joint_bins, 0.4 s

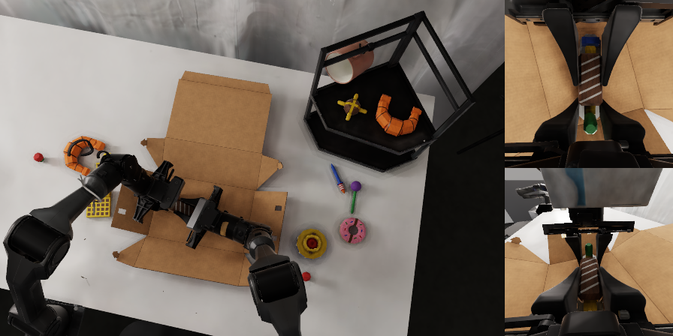R joints 31 126 -56 -59 -57 21, 330 62 37, 20 92 -33, 98 -21 0, 33. L joints -18 116 -73 -30 52 105, 341 108 20, -8 -35 -93, -97 22 0, 34. Camera 122 -165 1272, 27 6 -96, 21 -98 0

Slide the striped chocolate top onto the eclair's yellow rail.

126 128 130 130 131 126 126 130 128 128 131 125 127 0
